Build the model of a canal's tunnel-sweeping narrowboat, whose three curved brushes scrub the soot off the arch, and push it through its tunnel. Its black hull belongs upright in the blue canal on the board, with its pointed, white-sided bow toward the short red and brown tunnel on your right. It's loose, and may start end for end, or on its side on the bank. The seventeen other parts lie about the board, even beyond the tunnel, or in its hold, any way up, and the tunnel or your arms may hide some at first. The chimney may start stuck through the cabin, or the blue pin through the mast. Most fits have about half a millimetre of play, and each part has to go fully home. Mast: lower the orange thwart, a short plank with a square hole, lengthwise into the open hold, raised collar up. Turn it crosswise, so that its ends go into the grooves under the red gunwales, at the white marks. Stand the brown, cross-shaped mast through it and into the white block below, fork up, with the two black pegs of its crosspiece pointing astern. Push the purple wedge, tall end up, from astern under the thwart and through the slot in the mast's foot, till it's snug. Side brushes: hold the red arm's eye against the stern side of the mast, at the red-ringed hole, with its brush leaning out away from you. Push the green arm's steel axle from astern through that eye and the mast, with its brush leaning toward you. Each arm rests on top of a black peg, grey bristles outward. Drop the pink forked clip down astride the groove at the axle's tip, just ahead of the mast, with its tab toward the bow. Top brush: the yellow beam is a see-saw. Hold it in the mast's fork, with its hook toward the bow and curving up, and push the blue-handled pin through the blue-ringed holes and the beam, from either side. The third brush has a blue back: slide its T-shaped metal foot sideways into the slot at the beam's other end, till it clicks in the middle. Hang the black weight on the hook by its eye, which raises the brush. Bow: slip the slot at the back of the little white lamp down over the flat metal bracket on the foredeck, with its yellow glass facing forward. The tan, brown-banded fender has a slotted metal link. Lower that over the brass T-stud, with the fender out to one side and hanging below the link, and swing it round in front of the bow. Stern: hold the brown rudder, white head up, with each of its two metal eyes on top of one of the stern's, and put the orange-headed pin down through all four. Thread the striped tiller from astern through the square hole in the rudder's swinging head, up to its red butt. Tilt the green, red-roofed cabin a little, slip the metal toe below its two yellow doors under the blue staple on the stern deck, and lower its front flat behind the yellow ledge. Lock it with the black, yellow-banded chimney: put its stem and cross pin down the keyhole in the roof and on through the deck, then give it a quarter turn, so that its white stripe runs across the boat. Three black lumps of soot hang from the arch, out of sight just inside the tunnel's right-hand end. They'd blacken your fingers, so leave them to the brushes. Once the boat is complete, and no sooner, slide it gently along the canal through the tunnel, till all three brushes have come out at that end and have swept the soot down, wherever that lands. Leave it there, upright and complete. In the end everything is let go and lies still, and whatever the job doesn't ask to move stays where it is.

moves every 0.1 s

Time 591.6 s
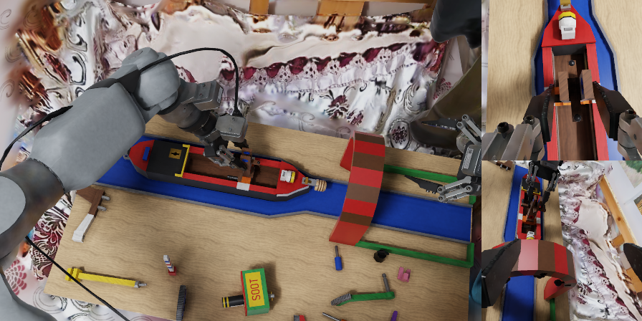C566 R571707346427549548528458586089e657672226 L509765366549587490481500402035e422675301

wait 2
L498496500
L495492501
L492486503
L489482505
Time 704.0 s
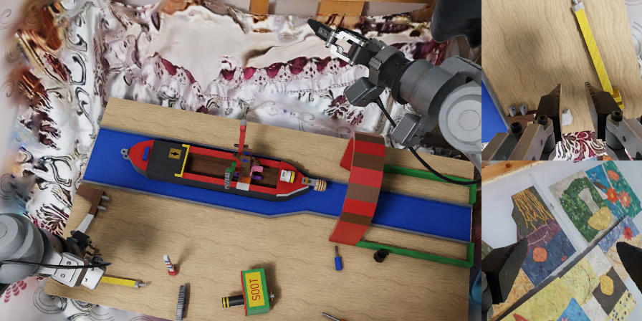C566 R538690396442529576430434472080e642663270 L435771317513597520457524413021e378677226

R527493501494511509508 L487509491489490493500
R522494502496508506506e508511491 L488508496493493495500
R520496499496508507500e507512491 L489510496492492495500
R527499498493510510500 L491511493488490493500
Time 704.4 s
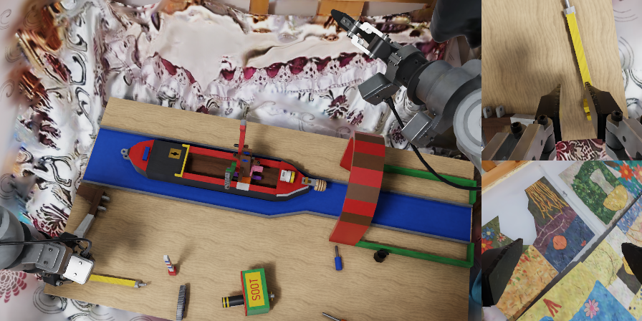C566 R548689396450530582435425488086e645666266 L432774314521597509470515406021e378678227

R522500499495507507500 L491510497492493496500
R517499498496506506500 L494509499493494496500
R518502496494507507500 L499510496492493494500
R521502497495507507500 L496511497492493495500
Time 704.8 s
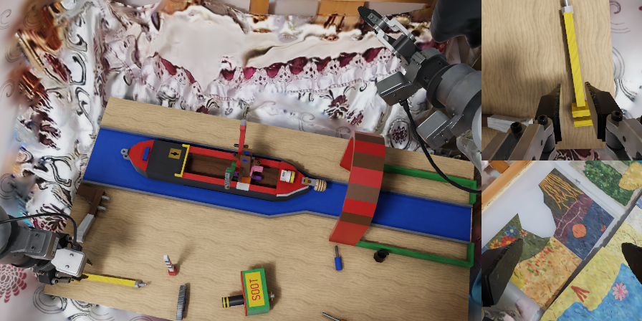C566 R557689396456531584443418501086e647667262 L431777313528596501480507402021e378678230

R511500498497504504500 L497508498495496497500
R508502497497503503500 L499505499497497499500
R508502496497503504500 L501505499497498499500
R510502497497504503500 L501505499497499499500
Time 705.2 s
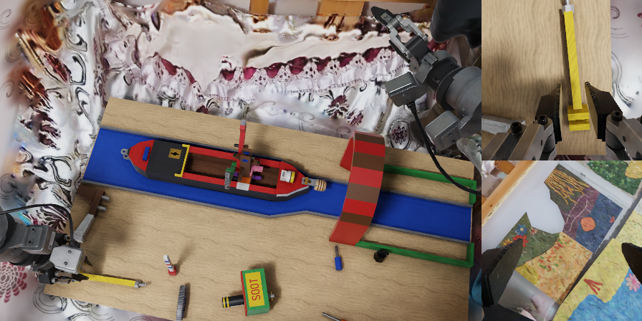C566 R562690395459533585447415508086e648668259 L430779313530595498484503401021e379679232

R507502497497503503500 L500505498
R504501497498502503500e502507497 L500504498499499499500
R506500498499502502500e502507497 L501503499498498499500
R505502498498502502500 L500503499
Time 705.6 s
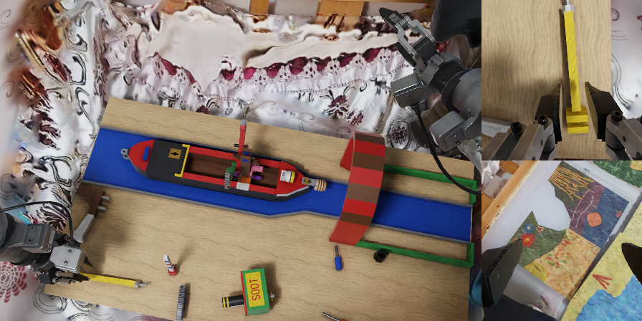C566 R564690395461534585451414512086e649670258 L431780313532595497486502401021e379679233

R505502498498502502500 L500504499
R504501498 L500504498499499499500
R502501499 L500502499
hold
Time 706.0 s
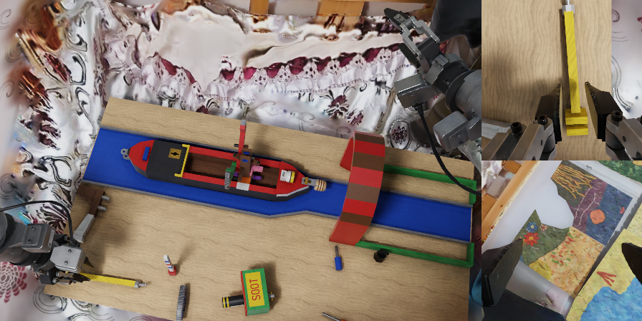C566 R566690394462535586452413514086e650670257 L431780313532595497487501401021e379680233

hold
hold
L502505499
L504509499
L505512498
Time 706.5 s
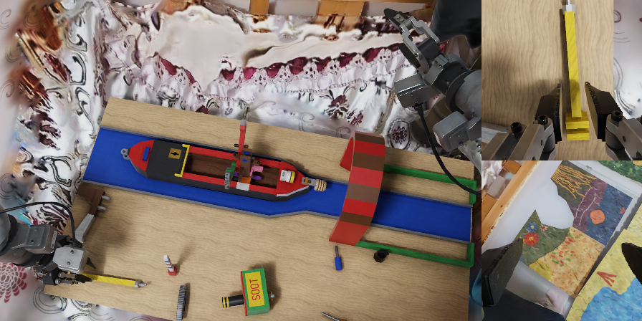C566 R566691394462535586452413514086e650670257 L432782313533594497487501401021e379680234

L504512498
L503511498
L502509498
L501506499
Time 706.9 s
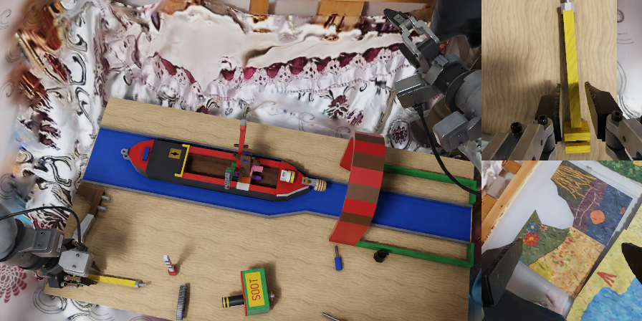C566 R565691394462535585452413514086e650670257 L433786312533594497487501401021e379680235

L502505499
L502506500
L502507499
L502507499
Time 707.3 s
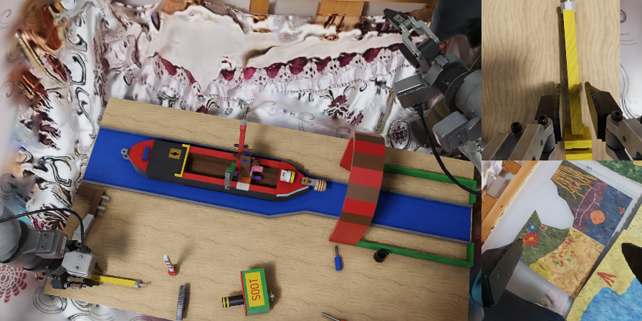C566 R565691394462535585452413514086e650670257 L434788312533594497487501401021e379681236

L501504499499500501479
L500502500499500501479
L500500501500500500488
L500500501500500500492
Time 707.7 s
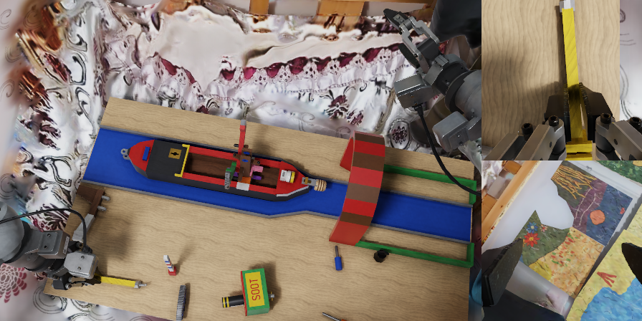C566 R565691394462535585452413514086e650670257 L434789312532595496487500401010e379681237

L500500501500500500492
L500500501500500500492
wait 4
R502498494499500501500 L500493501
R505496489498500501500 L499486500
R507494485494501506500 L501472502501501500491
R506493482490502511500 L503464504503501501492
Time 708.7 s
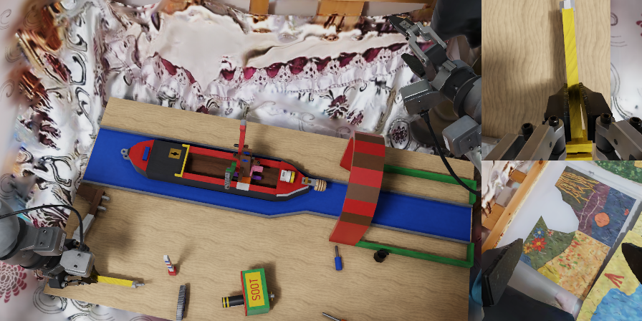C566 R567691389460539583458412521086e651670254 L434782311531595495486499401010e379680235

R505494489494502507500 L504474505503500500492
R504496491496501506500 L507475506503501500491
R503501487493501508500 L509471507503501501491
R506500485492502508500 L512463512505501501491
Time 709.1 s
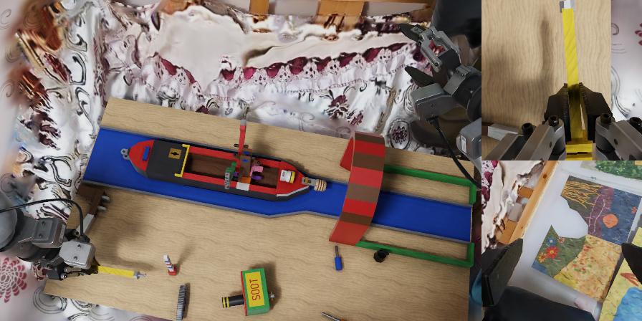C566 R568690384457543579468411531086e652671250 L436772314530595498486503401010e379679233

R503498491496501504500 L508476507503501500492
R503499492496501505500 L511478509503501500492
R503503487493502507500 L515475512503501501492
R505503485492502508500 L520468517504502501492
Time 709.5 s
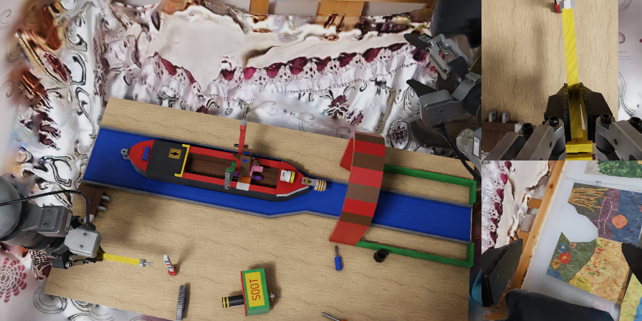C566 R569691378454547576476412540086e653671247 L441762318529596501485506401010e379679235

R502501491496501505500 L513479511503501500492
R503502491496501505500 L515481513503501500491
R502505486493501507500 L519478515503501501491
R504507485492502508500 L524473520504502501491
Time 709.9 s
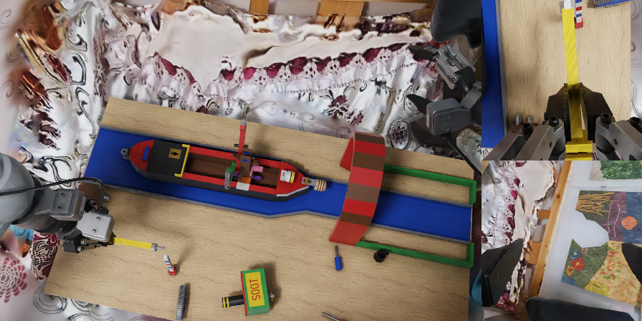C566 R570693373450549572485414548086e655672244 L447754323528596504484509402010e380679241

R503504491495502505500 L515482513503501500492
R502506490495501505500 L516483513502501500491
R502507486493501507500e502508491 L520481516502501501492
R504509484492502508500 L526477522504502501492
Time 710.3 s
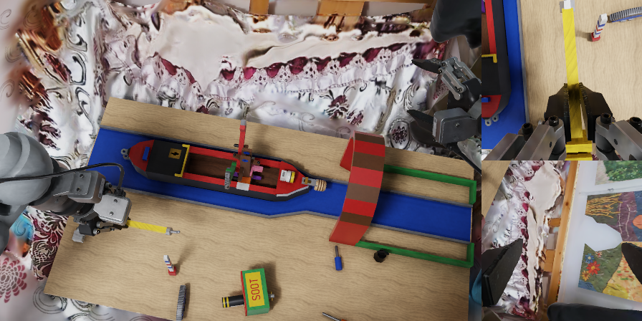C566 R570695368447551568493418556086e655674241 L455747330527596507482512402010e382679249

R502505491495502505500 L516484515503501500492
R502506490495501505500 L516486514503500500492
R501507486493501507500 L521485518502500501492
R503510485492502508500 L528481522503502501491
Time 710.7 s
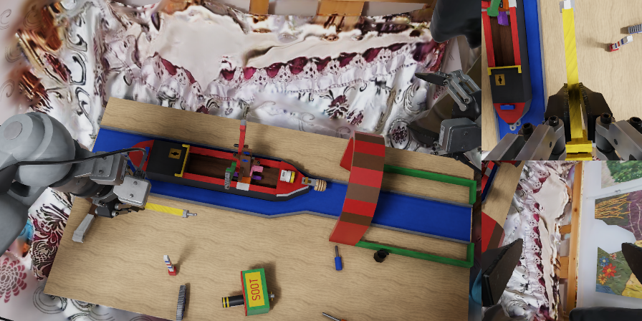C566 R570698363443552564501423564086e656675237 L463741336526596510482515403010e385678258

R501507491495501505500 L517486515
R502508491494501505500 L517488515503500500492
R501509487492502507500 L522488519503500501492e512486522
R504511486491502508500 L529485523503502501491e516482527
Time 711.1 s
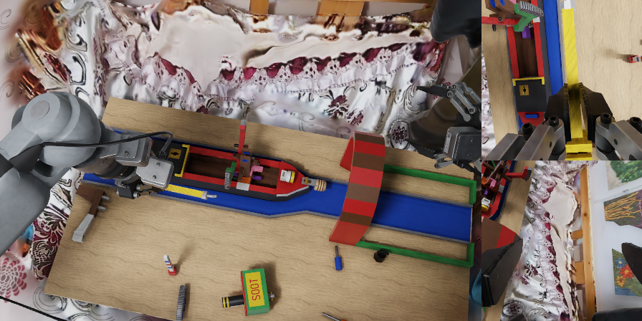C566 R570700358439552560509430571086e657676234 L472737343526596513480518404010e389676267

R502508491495501505500 L515490515
R503508492495501505500 L516493515502500501491
R502508489493502507500 L522493519503500501491
R502510487491502508500 L530492522504501501491e519484524
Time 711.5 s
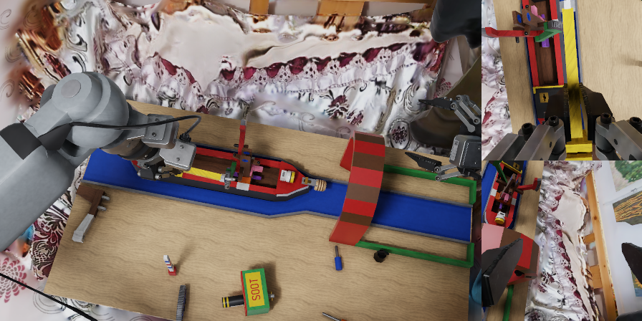C566 R571703353435552556516438577086e657677230 L480733351524596516479521404010e395672275

R502507491494501505500 L518494516e512483514
R503507493494501505500 L516498516502501501491
R503507491493502507500 L522500520503501501491
R504509490491502508500 L529501522504501501491
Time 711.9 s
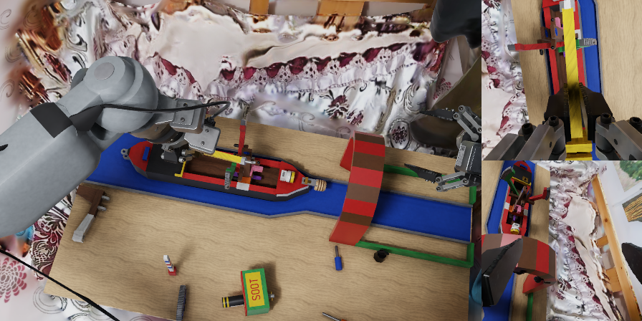C566 R571705349431551551522447582086e657678228 L489732359523595520478525406010e401668283

R503507493494502505500 L518502514e515489513
R503505497496502503500 L516510513502501501491e514491512
R502504496495501504500 L518515518504501502491
R502505495495501505500 L523519516504501502491
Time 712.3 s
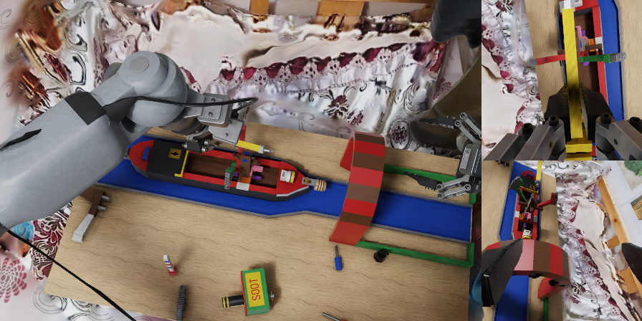C566 R571706347428550549526455585086e657678226 L497736366522594524476530407010e407666289

R503504498497502503500 L514514509
R503503499 L507516504501501501491
L504517504502501501491
L504520500
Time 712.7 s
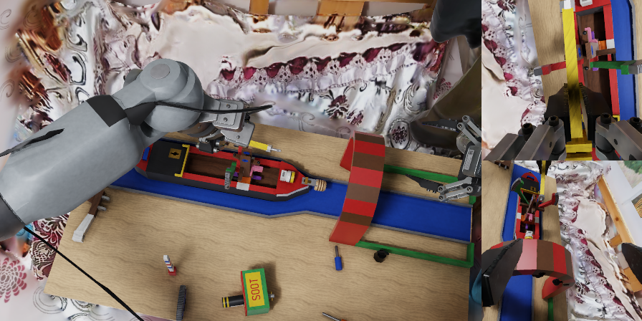C566 R571706346428549549528457586086e658678225 L500742368521594527475532408010e410668292

L504516499501501501491
L503513500
L503509499e501496500
L501508499501500500491e500495499
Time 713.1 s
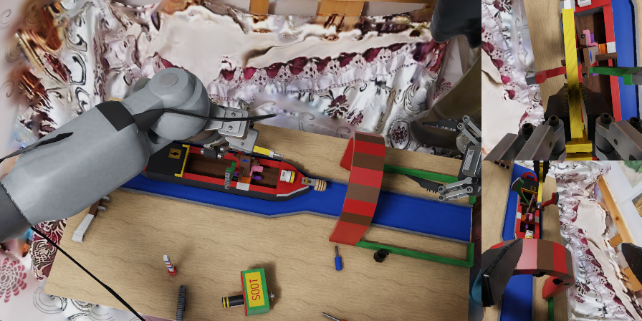C566 R571707346428549549528457586086e658678225 L502747369521594528475533409010e411669293

L499506500
L499506497
L500506498
L499508498
